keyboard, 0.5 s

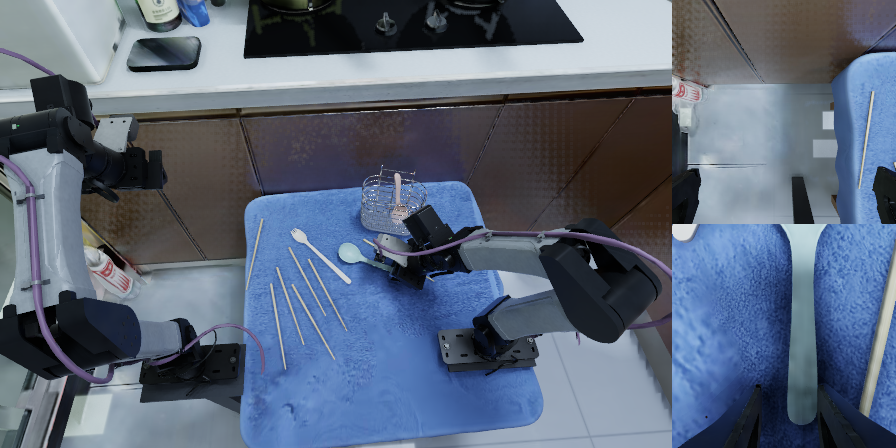R 127 826 377, -44 88 17, 37 0 93, 28. L -374 544 438, -4 89 45, 100 1 7, 90. Camera 840, -1 85 53, 100 1 0

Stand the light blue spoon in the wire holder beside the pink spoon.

R> a6 r5 w3 i1 j2 x3
